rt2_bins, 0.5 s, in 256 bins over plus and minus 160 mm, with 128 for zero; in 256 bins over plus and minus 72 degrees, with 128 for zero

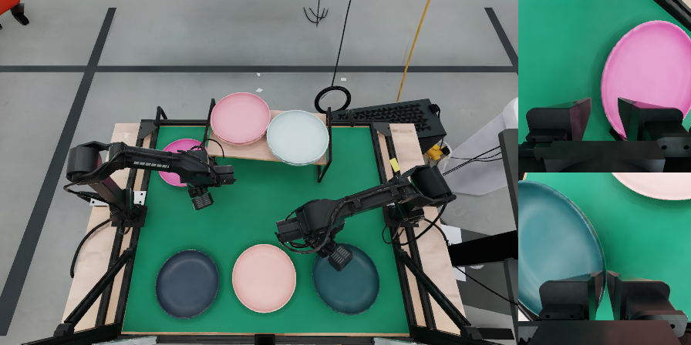R -132 -172 78, -29 -24 -93, 69 62 -37, 5. L 97 249 66, 27 31 -91, 85 37 38, 30. Camera -238 11 906, 41 1 -91, 1 -100 -1

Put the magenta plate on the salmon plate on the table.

0 130 129 105 128 127 129 255 134 136 107 128 128 128 161
